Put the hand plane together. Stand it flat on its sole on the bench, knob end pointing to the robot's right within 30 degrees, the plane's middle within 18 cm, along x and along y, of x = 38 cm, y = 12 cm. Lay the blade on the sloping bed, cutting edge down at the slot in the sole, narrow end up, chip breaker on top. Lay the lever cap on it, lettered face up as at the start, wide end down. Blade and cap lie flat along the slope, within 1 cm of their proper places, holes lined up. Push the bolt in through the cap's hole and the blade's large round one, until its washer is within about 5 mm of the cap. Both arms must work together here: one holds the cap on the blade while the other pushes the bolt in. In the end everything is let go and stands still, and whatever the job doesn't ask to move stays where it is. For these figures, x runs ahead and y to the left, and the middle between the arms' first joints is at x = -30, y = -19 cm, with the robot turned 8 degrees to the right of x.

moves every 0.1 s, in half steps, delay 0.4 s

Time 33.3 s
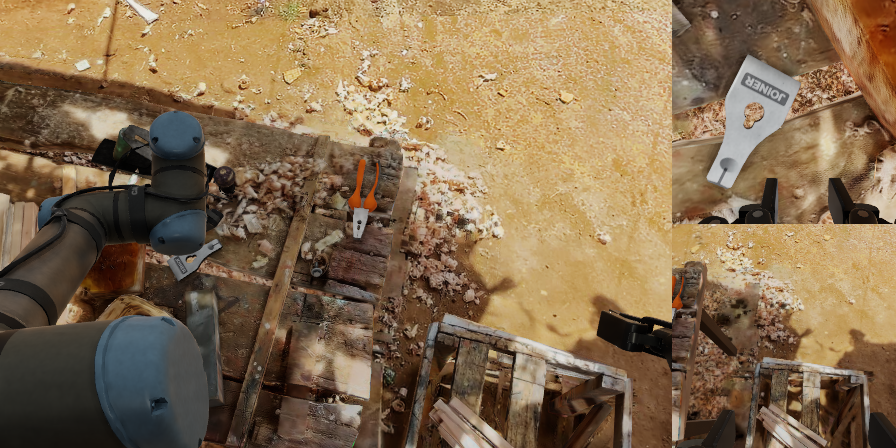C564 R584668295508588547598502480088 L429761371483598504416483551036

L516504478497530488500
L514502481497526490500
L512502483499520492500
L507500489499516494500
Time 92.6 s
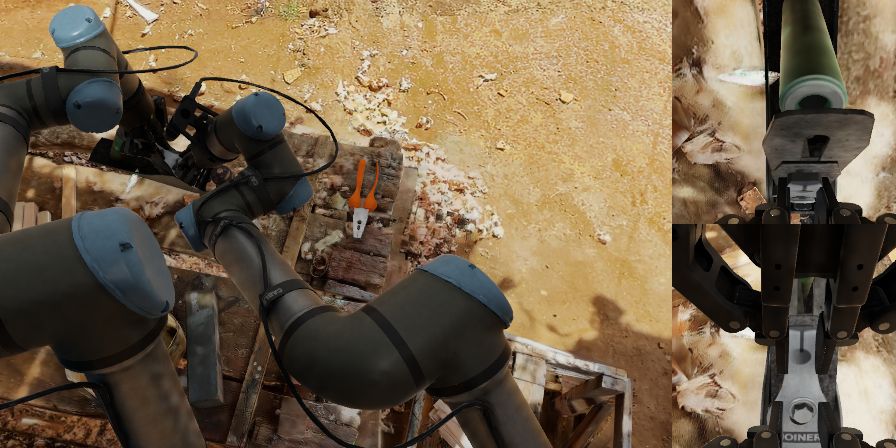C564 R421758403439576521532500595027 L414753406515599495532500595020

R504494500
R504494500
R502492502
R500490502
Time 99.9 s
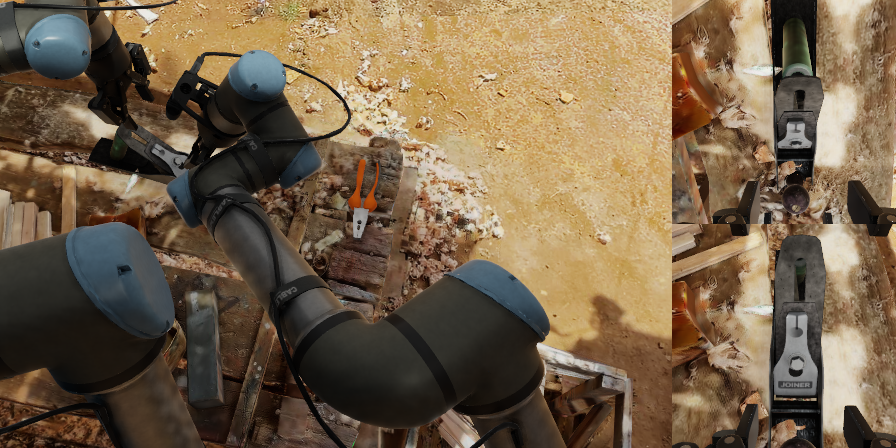C564 R433742400451585517532500595060 L413723407514599495532500595060

R506482499500500496500
R502480498
R502484498
R502484498500500498500
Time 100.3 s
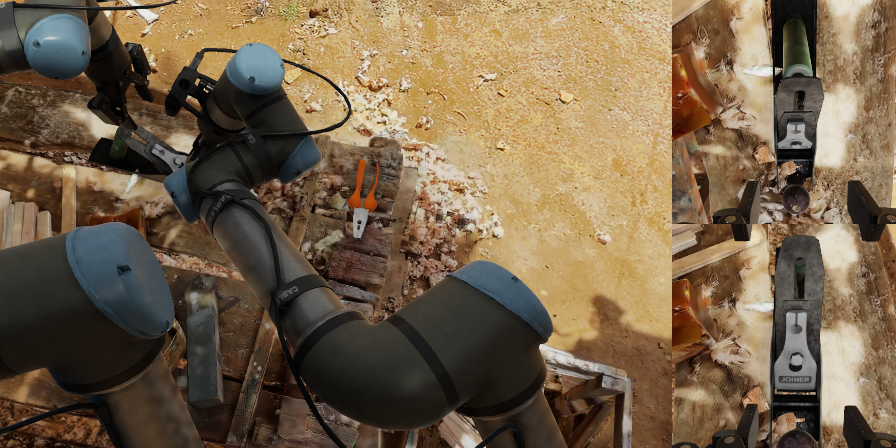C564 R434740399454587516532500595060 L413723407514599495532500595060

R504484498
R504486498
R502486498
R502486498500500498500
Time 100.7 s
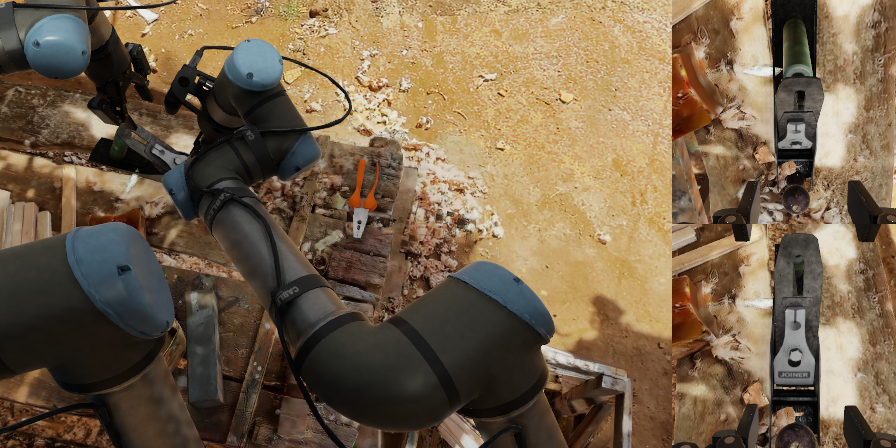C564 R435739399455588515532500595060 L413723407514599495532500595060

R502486498
R502486500
R502486498
R502486498500500498500
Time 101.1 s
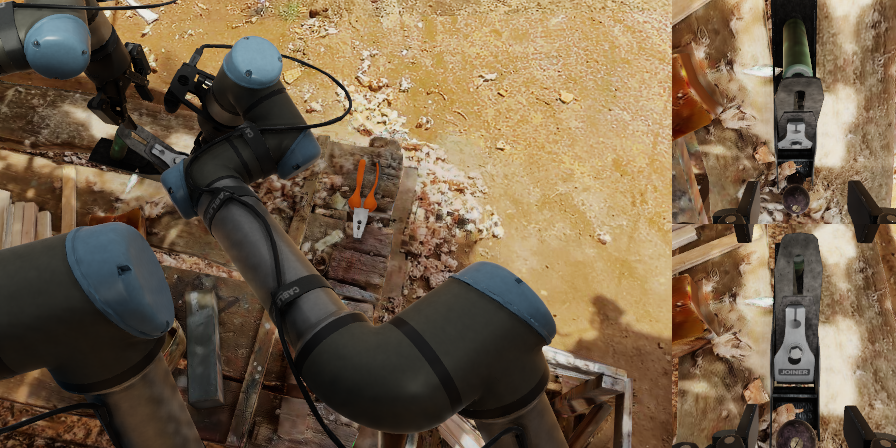C564 R435738399456588515532500595060 L413723407514599495532500595060

R504484498
R504486500
R500488498
R500488500
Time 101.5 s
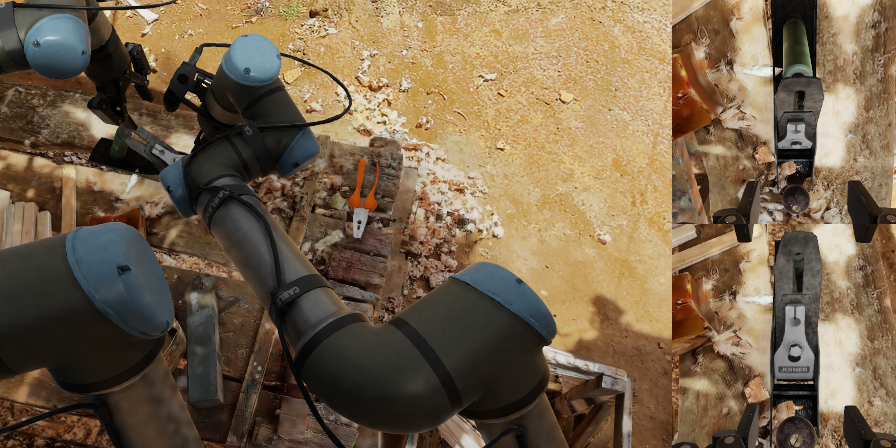C564 R436737399457589515532500595060 L413723407514599495532500595060

R500488500
R500492500
R500492500
R500492500
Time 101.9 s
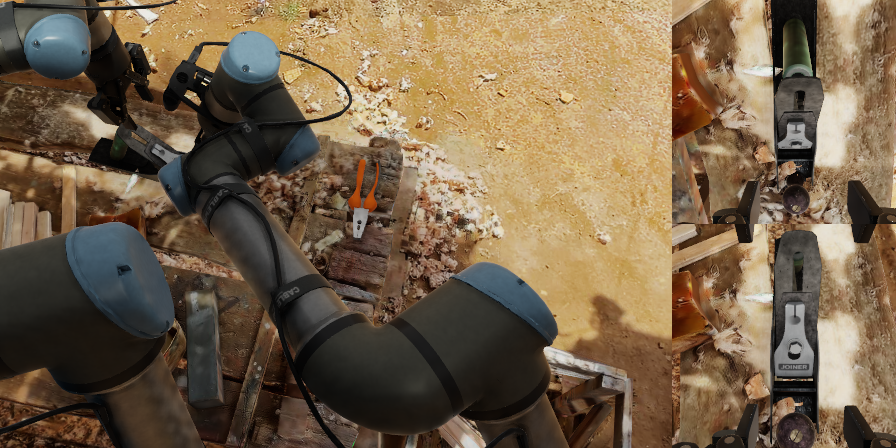C564 R437736398457589515532500595060 L413723407514599495532500595060

R500492500
R500492500
R500492500
R500494500
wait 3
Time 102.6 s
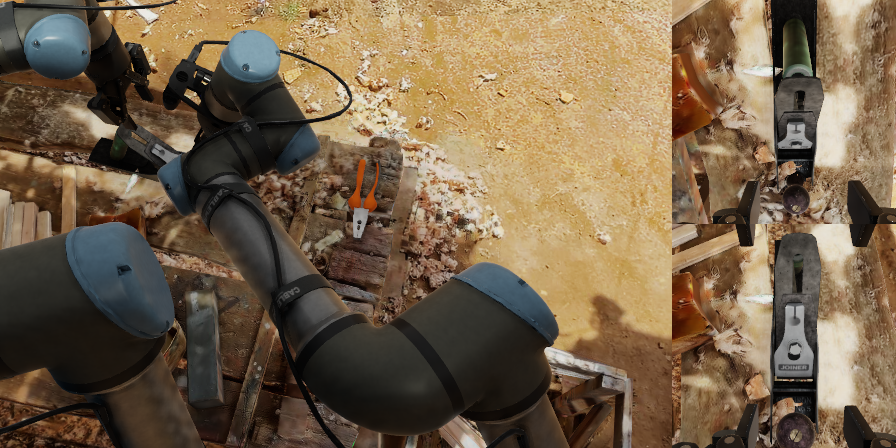C564 R437736398457589515532500595060 L413723407514599495532500595060

hold
hold
hold
hold
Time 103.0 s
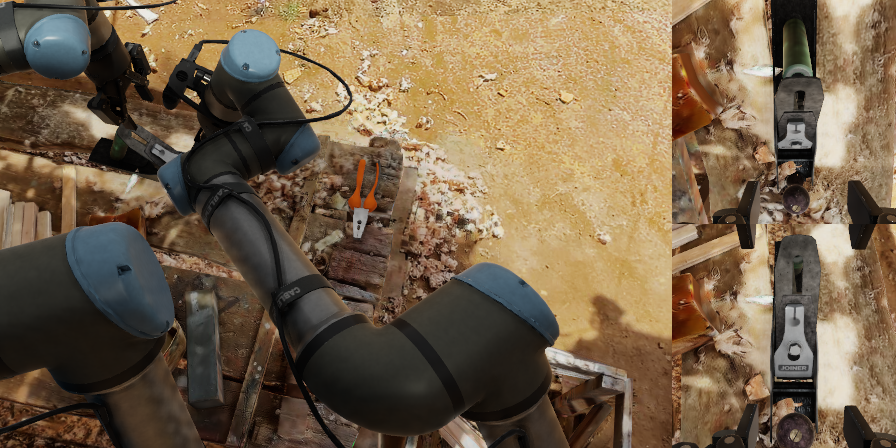C564 R437735398457589515532499595060 L413723407514599495532500595060

hold
hold
hold
hold
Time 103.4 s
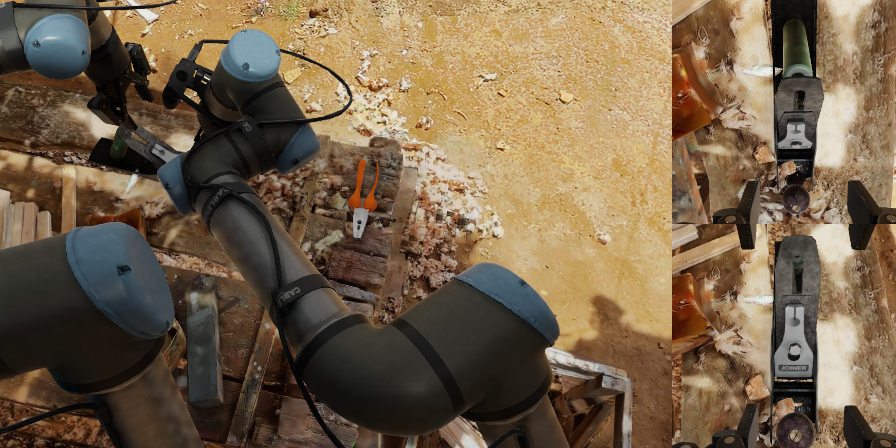C564 R437735398457589515532499595060 L413723407514599495532500595060

hold
hold
hold
hold
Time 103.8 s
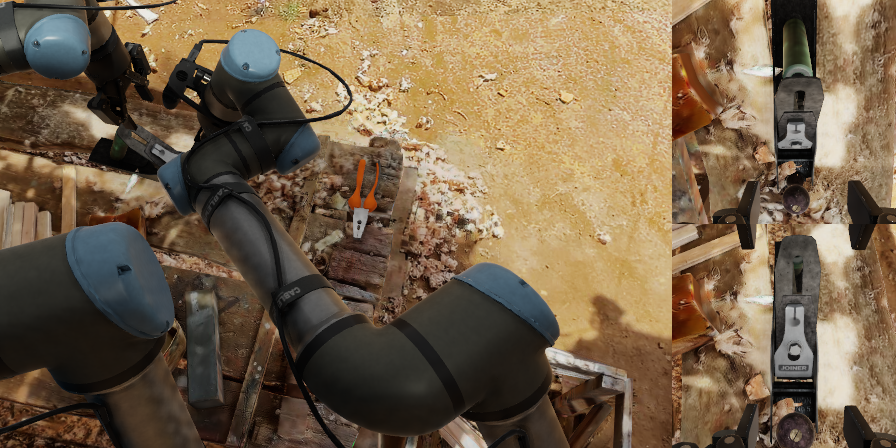C564 R437735398457589515532499595060 L413723407514599495532500595060

done
